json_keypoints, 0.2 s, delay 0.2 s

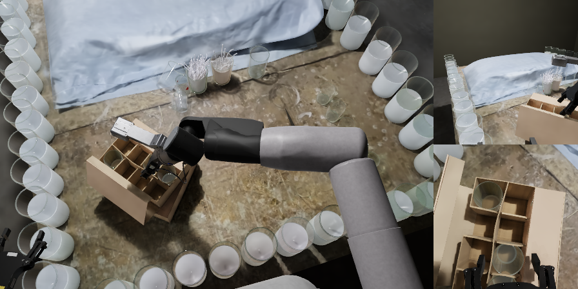R 508 128 167, 31 35 -88, 75 -66 0, 69. L 363 427 294, 90 -36 -26, -37 -93 0, 70. Camera 119 56 1093, 38 -11 -92, -29 -96 0
{"right": {"points": [470.6, 86.2, 273.0, 474.4, 157.8, 166.9, 541.3, 98.7, 167.0]}, "left": {"points": [255.2, 469.8, 324.6, 346.0, 384.8, 293.5, 379.6, 468.7, 293.6]}}

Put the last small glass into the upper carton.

{"right": {"points": [471.3, 85.7, 286.6, 474.4, 158.0, 180.7, 542.3, 98.5, 180.6]}}
